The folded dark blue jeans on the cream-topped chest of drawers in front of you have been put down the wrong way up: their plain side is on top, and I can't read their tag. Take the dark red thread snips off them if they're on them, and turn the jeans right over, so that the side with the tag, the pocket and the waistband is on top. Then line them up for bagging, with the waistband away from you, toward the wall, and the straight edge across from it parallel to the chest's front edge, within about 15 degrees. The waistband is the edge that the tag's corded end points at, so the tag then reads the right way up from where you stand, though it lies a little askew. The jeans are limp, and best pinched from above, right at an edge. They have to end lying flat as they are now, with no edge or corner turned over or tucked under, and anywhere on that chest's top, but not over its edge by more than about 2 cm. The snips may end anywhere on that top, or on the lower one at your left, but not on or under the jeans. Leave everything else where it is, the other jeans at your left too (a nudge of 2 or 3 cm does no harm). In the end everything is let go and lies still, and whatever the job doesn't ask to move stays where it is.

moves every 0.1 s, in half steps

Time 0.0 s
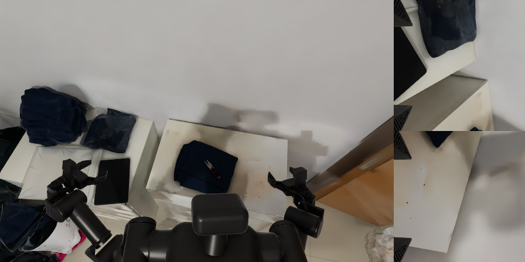C561 R599785353482558579598501521103e585774231 L380787357543558569586496450103e417770260

R478496504514482500500
R457492507530462499500
R456504501532458499494e509472444
R460506501530458499494e540472459
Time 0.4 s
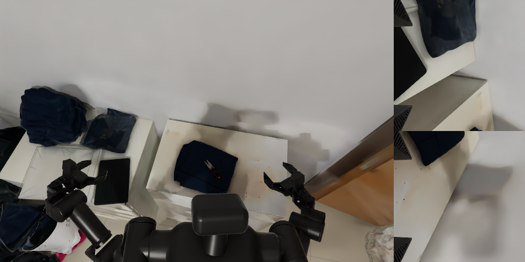C561 R589781356461540583589492546101e584771225 L380787357543558569586496450103e417770260

R459508499530458495492
R458506501530458495494
R452502502532456495494e560490523
R452498504533456493500e571492537
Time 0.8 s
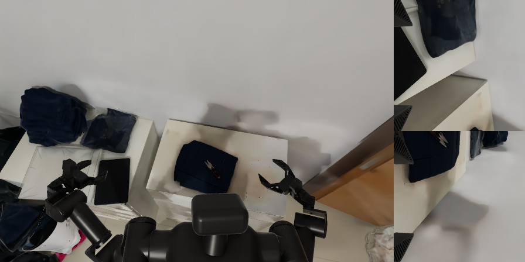C561 R580780356440525576573478565094e592769226 L380787357543558569586496450103e417770260

R451504500533456489495
R449498500533456489500
R452494504535456488494
R452492504535458488500
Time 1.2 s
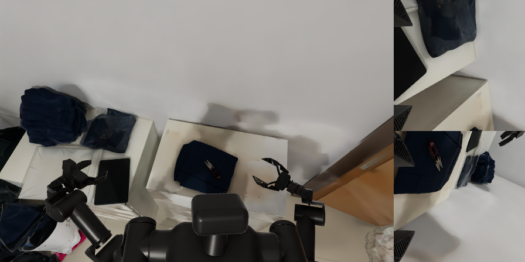C561 R569780355418514555543452577088e601771240 L380787357543558569586496450103e417770260

R452494504534458486494
R452494502534458484500
R454496501534458482495
R454496501535458480500
